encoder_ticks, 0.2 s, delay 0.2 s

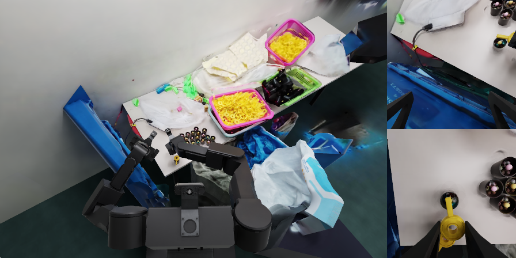R joints -57 2 86 -71 -64 -40 64, 482 87 83, 25 14 -96, 50 -86 0, 31. L joints 22 -34 -26 111 22 -4 -82, 448 231 191, 58 1 -81, -49 -80 -36, 99. Camera -117 -4 1301, 52 -1 -86, -2 -100 1
1397,2068,3026,1240,1318,1593,2771,31,2303,1656,1747,3313,2303,2003,1110,99

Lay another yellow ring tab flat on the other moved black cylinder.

1399,2066,3024,1247,1315,1596,2771,26,2306,1658,1747,3315,2303,2004,1104,99
